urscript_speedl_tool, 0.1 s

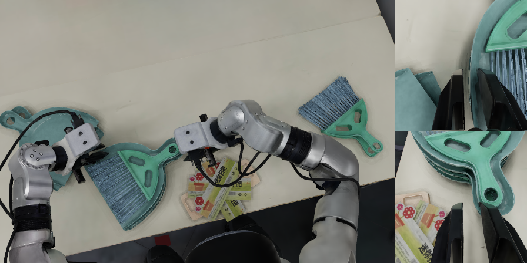R -25 849 189, -62 74 -25, -37 1 93, 17. L -205 871 202, 60 75 29, 46 -2 -89, 14. Camera 937, 0 96 27, 100 0 0

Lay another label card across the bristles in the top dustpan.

speedl(in_tool([-0.055, -0.006, -0.045, -0.16, 0.00, 0.18]), a=5) # right
rq_move(199) # right
speedl(in_tool([0.012, 0.004, -0.010, 0.00, 0.00, 0.00]), a=5) # left
rq_move(211) # left
